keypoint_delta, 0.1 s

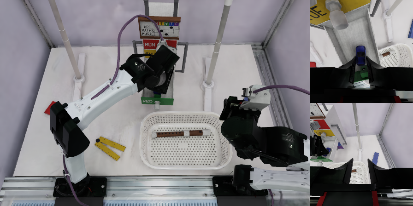R 233 615 365, 9 15 98, 99 4 -9, 47. L 2 714 501, 19 77 61, 93 5 -36, 32. Camera 944, -2 86 51, 100 2 0

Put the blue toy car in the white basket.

R522472499519497504526494490 L503468500479483526538488503
